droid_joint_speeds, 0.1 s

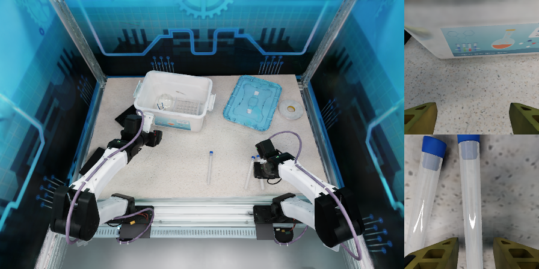R joints 19 63 26 -41 5 21, 175 -259 21, 22 -1 -98, -2 -100 1, 26. L joints -14 67 38 -17 0 0, 320 227 132, 68 -16 -71, -23 -97 0, 58. Camera -165 2 959, 50 0 -87, 0 -100 0

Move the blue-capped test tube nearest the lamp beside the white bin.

[0.78, -0.07, 0.58, -0.16, 0.37, 0.83, 0.72, 0.00, 0.00, 0.00, 0.00, 0.00, 0.00, 0.38]
